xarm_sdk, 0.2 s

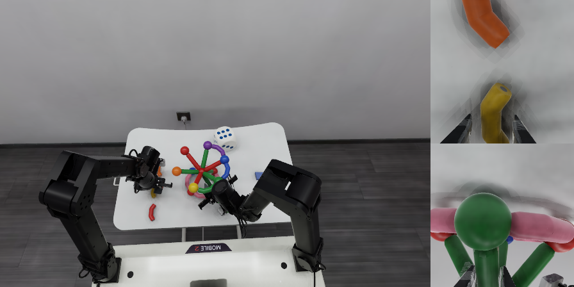R 282 -13 59, 69 43 -58, -58 81 -9, 17. L 288 204 21, 12 -1 -99, -23 -97 -1, 30. Camera -101 -23 925, 54 -2 -84, -5 -100 -1
right.set_servo_cartesian([282.5, -13.0, 59.4, -171.4, 53.9, -137.5])
right.set_gripper_position(176)
left.set_servo_cartesian([287.7, 204.2, 21.2, -179.2, -7.1, -13.3])
left.set_gripper_position(303)

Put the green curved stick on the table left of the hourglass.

right.set_servo_cartesian([282.3, -13.0, 59.4, -171.3, 53.9, -137.3])
right.set_gripper_position(0)
left.set_servo_cartesian([287.2, 204.3, 27.5, -179.3, -7.0, -13.3])
left.set_gripper_position(308)
